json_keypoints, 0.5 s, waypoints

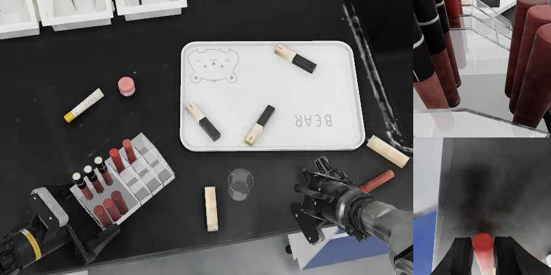R 252 -314 23, 20 -48 -85, 94 33 3, 15. L 312 167 27, 47 -78 -41, -85 -52 1, 93. Camera 0 8 968, 41 -7 -91, -17 -99 0
{"right": {"points": [228.5, -255.6, 125.3, 235.6, -319.5, 22.5, 268.6, -307.9, 23.5]}, "left": {"points": [255.3, 260.3, 76.3, 264.1, 137.4, 27.1, 360.4, 196.7, 26.3]}}

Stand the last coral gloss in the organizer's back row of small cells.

{"right": {"points": [260.1, -207.8, 233.4, 287.5, -216.2, 116.5, 306.5, -214.1, 122.5]}, "left": {"points": [255.4, 260.2, 76.4, 268.5, 140.0, 27.3, 356.1, 193.9, 26.5]}}
